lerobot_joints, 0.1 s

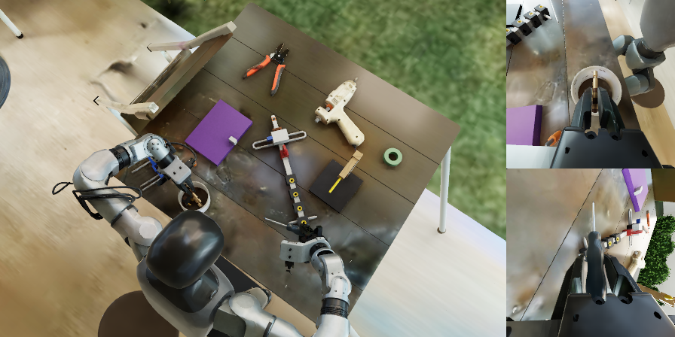R joints -64 -93 65 -14 9 -25 34, 266 -136 85, 29 58 -76, 67 44 59, 27. L joints -89 104 -111 -6 -54 -28 -67, 172 173 65, -14 -75 -65, -99 14 4, 7. Camera 51 -151 1237, 23 19 -96, 61 -79 -1
{"right_j1.pos": -64.5, "right_j2.pos": -93.5, "right_j3.pos": 65.3, "right_j4.pos": -13.9, "right_j5.pos": 8.9, "right_j6.pos": -24.7, "right_j7.pos": 34.0, "right_grip.pos": 33, "left_j1.pos": -88.6, "left_j2.pos": 103.5, "left_j3.pos": -110.7, "left_j4.pos": -5.5, "left_j5.pos": -53.7, "left_j6.pos": -28.3, "left_j7.pos": -67.3, "left_grip.pos": 9}

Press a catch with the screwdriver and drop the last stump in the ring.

{"right_j1.pos": -59.1, "right_j2.pos": -97.3, "right_j3.pos": 68.0, "right_j4.pos": -14.6, "right_j5.pos": 16.2, "right_j6.pos": -25.5, "right_j7.pos": 29.2, "right_grip.pos": 0, "left_j1.pos": -88.6, "left_j2.pos": 103.7, "left_j3.pos": -110.8, "left_j4.pos": -5.5, "left_j5.pos": -54.0, "left_j6.pos": -28.3, "left_j7.pos": -67.3, "left_grip.pos": 0}
